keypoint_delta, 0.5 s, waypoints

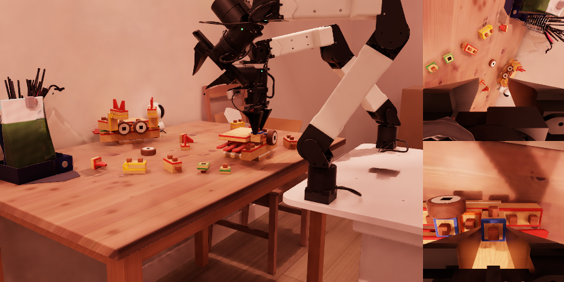R 144 236 1263, 0 100 0, -49 0 -87, 31. L -22 62 1020, -56 64 53, -68 -72 16, 45. Camera 334, 0 21 98, 100 0 0

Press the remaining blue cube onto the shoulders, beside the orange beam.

R500505503492501488505500510 L500500500497497501503503499
